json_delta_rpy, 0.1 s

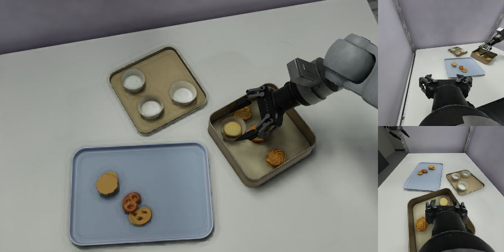R 551 -109 42, 4 69 -72, 100 -5 0, 68. L 296 346 164, 78 -20 -60, -25 -97 1, 102. Camera 142 79 1005, 40 -8 -91, -20 -98 0

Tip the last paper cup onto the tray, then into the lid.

{"right": {"position": {"x": -0.7, "y": 1.7, "z": -2.2}, "rotation": {"roll": 0.3, "pitch": 0.1, "yaw": -0.2}, "grip": 0.62}}
